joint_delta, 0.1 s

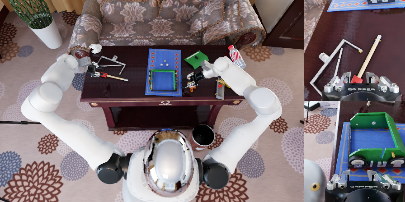R joints -129 -52 70 69 78 6 -64, 569 -128 48, -3 67 -74, 100 4 0, 41. L joints 103 48 -31 -74 -76 -17 43, 613 406 94, 45 -37 -81, -88 -29 -36, 36. Camera -84 43 1054, 46 2 -89, 6 -100 1

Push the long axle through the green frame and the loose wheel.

R500500500500500500500498 L541492491564513454512499
